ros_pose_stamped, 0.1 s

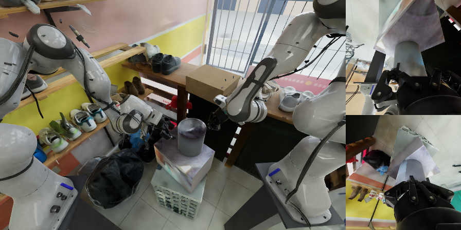R 327 -221 -29, 9 45 -89, -100 2 -9, 0. L 325 -25 -47, -1 -67 -75, 100 -1 0, 88. Camera -235 0 624, 73 -3 -69, -6 -100 -2
right_pose: {position: {x: 0.3274, y: -0.2214, z: -0.0287}, orientation: {x: -0.688, y: 0.687, z: 0.131, w: 0.195}}
right_gripper: {position: 0.0000}
left_pose: {position: {x: 0.3251, y: -0.0252, z: -0.0468}, orientation: {x: 0.663, y: 0.659, z: -0.253, w: 0.250}}
left_gripper: {position: 0.0881}

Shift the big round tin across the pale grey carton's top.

right_pose: {position: {x: 0.3277, y: -0.2301, z: -0.0356}, orientation: {x: -0.697, y: 0.682, z: 0.121, w: 0.188}}
right_gripper: {position: 0.0004}
left_pose: {position: {x: 0.3285, y: -0.0311, z: -0.0570}, orientation: {x: 0.655, y: 0.667, z: -0.250, w: 0.250}}
left_gripper: {position: 0.0888}
